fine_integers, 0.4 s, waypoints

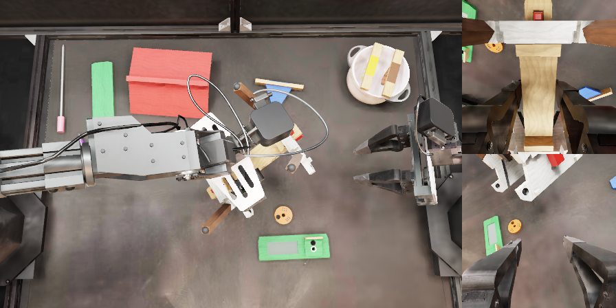R 104 -217 129, -1 84 -54, 93 -18 -32, 46. L 101 -20 123, 9 -39 -92, 85 51 -13, 35. Camera 4 -1 705, 20 1 -98, -1 -100 -1
10390,-21669,12880,-18243,-12548,-6727,4619,10135,-2000,12337,13723,24785,-4314,3451

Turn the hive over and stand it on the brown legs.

10407,-21666,12900,-18254,-12533,-6739,4562,8621,-3910,14106,12337,22348,-8047,0
